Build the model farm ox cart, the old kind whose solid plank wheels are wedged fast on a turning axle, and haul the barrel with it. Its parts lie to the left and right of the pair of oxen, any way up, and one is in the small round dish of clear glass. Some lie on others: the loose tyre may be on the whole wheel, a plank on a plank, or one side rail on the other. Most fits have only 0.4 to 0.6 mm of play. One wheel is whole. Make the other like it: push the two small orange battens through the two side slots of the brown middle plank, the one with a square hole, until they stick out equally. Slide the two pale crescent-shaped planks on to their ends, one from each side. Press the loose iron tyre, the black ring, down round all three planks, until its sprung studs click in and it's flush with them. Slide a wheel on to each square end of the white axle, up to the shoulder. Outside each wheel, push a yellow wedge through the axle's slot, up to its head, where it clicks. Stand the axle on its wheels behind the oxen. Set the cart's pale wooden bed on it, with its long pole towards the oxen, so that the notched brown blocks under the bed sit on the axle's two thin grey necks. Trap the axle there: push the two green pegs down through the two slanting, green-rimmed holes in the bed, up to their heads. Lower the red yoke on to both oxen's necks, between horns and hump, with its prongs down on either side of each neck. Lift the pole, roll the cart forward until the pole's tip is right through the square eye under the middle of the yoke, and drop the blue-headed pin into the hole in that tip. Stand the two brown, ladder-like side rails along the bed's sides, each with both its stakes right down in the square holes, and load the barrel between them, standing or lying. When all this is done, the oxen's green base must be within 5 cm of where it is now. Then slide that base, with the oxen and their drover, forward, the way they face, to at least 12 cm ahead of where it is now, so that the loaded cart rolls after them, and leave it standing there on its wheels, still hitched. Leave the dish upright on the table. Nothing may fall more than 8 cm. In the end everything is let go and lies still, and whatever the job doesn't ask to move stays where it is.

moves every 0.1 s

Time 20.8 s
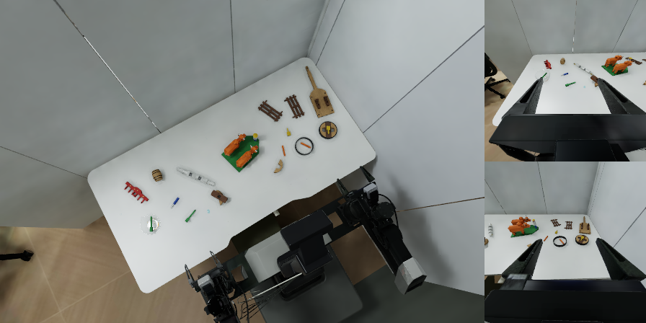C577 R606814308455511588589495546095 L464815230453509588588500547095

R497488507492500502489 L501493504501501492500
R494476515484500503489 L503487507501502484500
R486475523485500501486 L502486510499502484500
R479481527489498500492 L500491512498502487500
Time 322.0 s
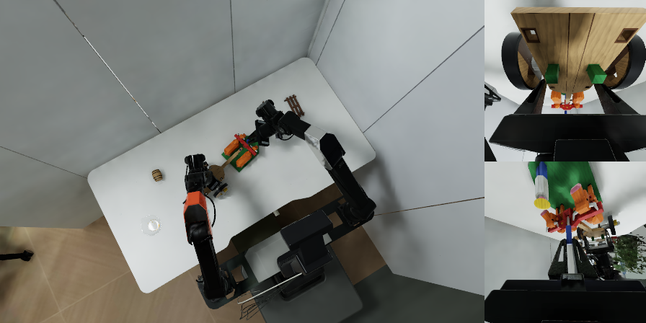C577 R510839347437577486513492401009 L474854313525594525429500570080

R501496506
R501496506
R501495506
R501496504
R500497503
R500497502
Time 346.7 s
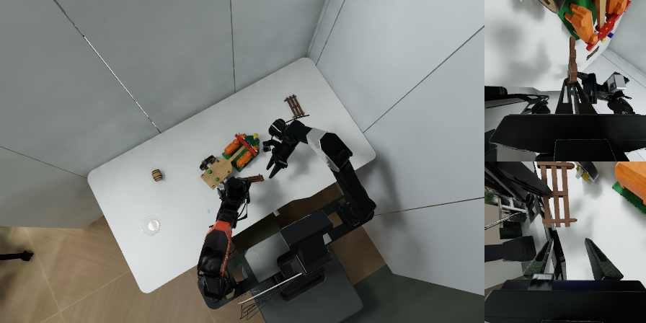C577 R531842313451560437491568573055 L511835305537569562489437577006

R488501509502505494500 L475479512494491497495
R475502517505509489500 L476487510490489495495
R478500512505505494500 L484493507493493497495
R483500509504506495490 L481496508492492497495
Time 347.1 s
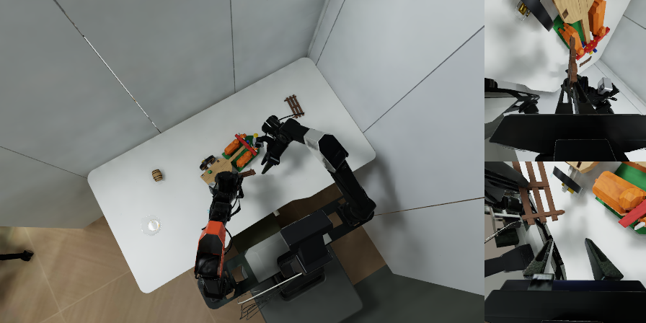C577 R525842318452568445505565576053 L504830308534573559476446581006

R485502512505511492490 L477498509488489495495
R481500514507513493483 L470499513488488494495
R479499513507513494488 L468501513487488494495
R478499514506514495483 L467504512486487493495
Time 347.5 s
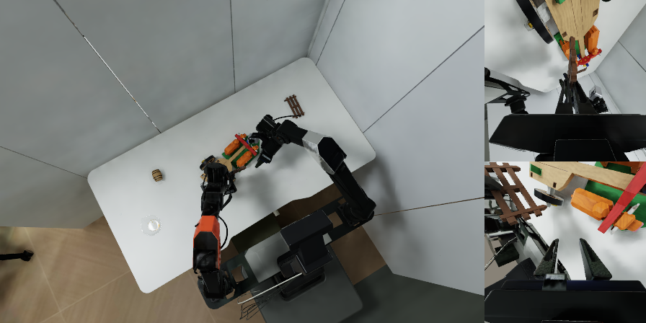C577 R518842324452578460529557577032 L494828311532580551459463584006

R477499515506515496488 L469505513487486493495
R479500514505516497484 L471507512487487493495
R481501512505516498489 L473507510487487493495
R483501510504516500488 L469510512488488493495
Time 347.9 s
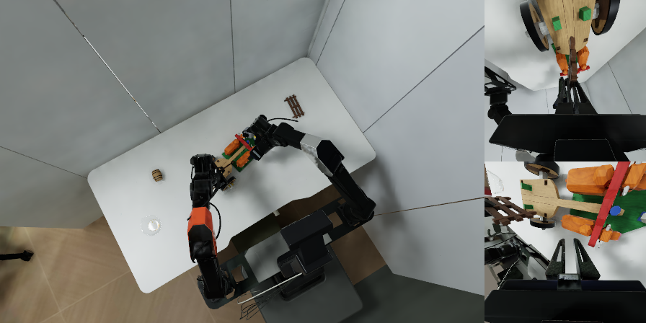C577 R511842330448582478550550570011 L484829315533584543442482579006

R485500509503515500493 L465512514489489493495
R492502504502509500500 L473513510492492496495
R485501509502510502495 L476520508492492496495
R480503514502514502495 L480522507491492494495
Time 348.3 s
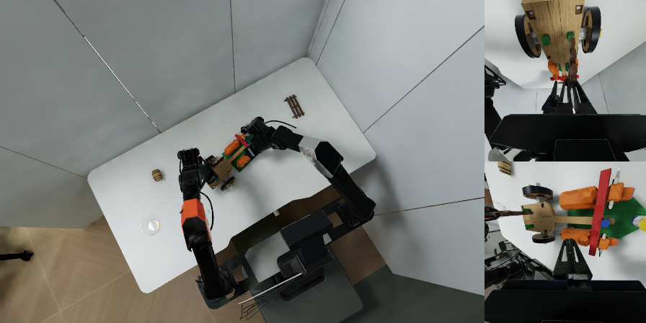C577 R506842335444583491563549561000 L474832319534586538432495573006

R483502511502509502500 L484519506493494495495
R487509506501508501500 L490519502496497498495
R489511507501510501500 L496517500
R491509504501507501500 L498511500
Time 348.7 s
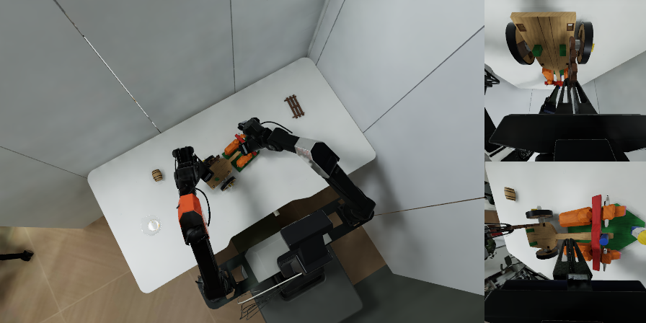C577 R500844339442581500569549553000 L471837321535586536429499570006

R497512500 L500507499
R499512500 L500503499
R501512500 L500502499
R501511501
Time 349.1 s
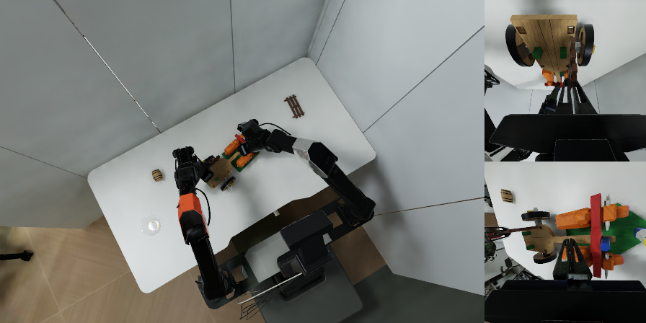C577 R500847339442581501570549552000 L471838321535587536429499570006

R501509501
R501509500
R501509500
R501509500
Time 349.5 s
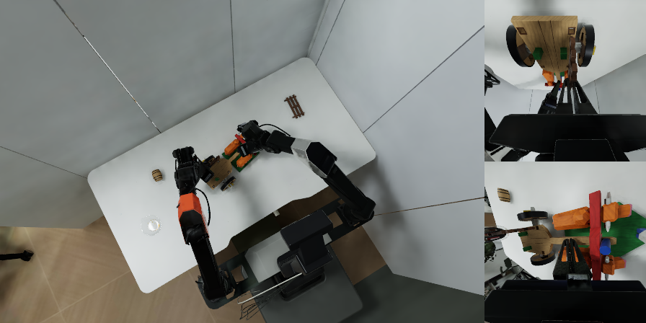C577 R499850339442581501570549552000 L471838321535587536429500570006

R501506500
R501503500
R501503500
R501503500
R501503500
R501503500
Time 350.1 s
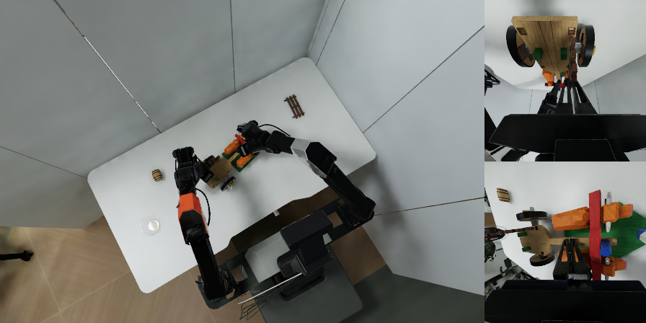C577 R499851339441581501569550552000 L471839321535587536429500570006

R501503500
R501503499
R501502500
R501502499
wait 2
L500502500
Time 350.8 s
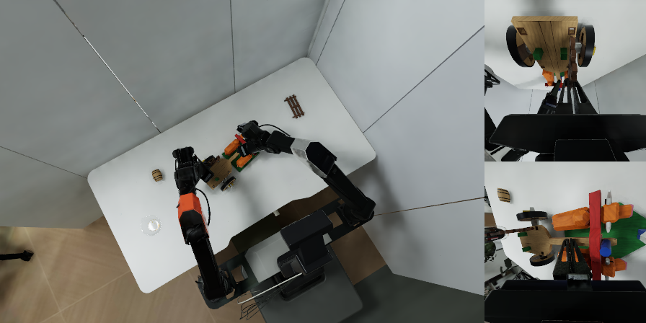C577 R499851339441581501569550552000 L471839321535587536429500570006

L500504500
L500505499500501499495
L500506499
L499505499
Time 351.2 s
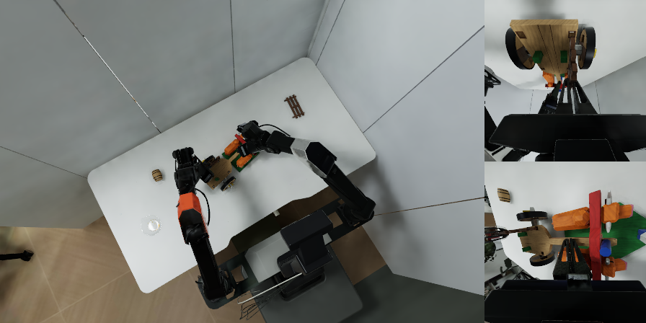C577 R499851339441581501569550552000 L471840320536586536430500571006

L500504500
L500503500
L500504500
L500506500
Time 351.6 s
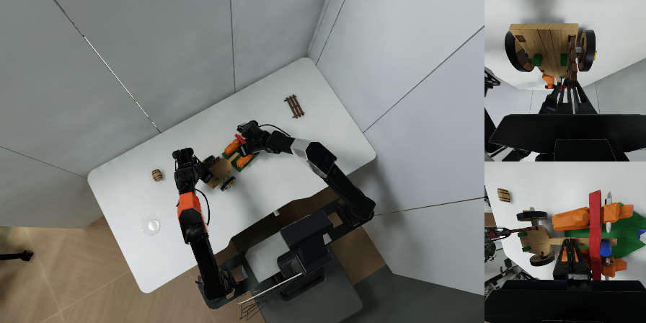C577 R499851339441581501569550552000 L470841320536586536429500571006

L501507500
L501509500
L501509500
L501507500
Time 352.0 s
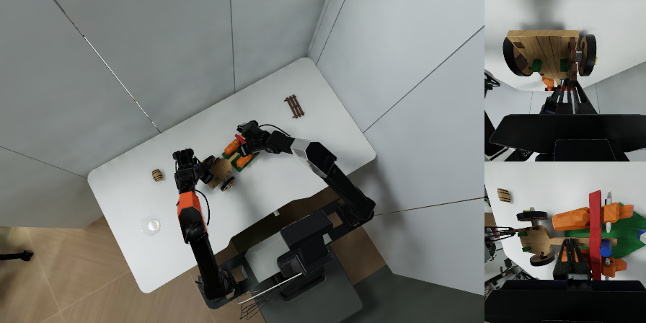C577 R499851339441581501569550552000 L470844320536586536429500571006

L501503500
L501503500
L500503500
L500503500
L501503500
L501503500
L500503500
L500503500
L500502500
L500500500
L500500500500499500514
L500500500500499500509
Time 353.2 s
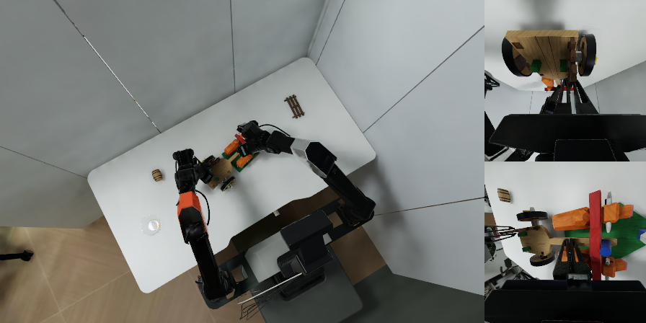C577 R499851339441581501569550552000 L470844321536586536429500571008

L500500499500500500505
L500497500
L500496500
L500496500
R499486499 L501490501
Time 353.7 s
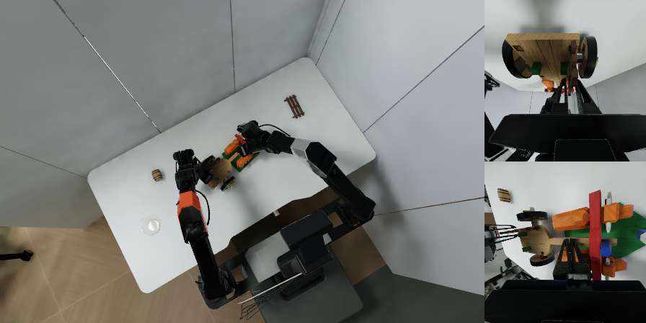C577 R499851339442581501570549552000 L470845320536586535429501571015

R498471498 L501484501500501501500
R509459509503501500514 L502477502
R517450522506502502507 L502472502
R523459528507503502509 L501480502
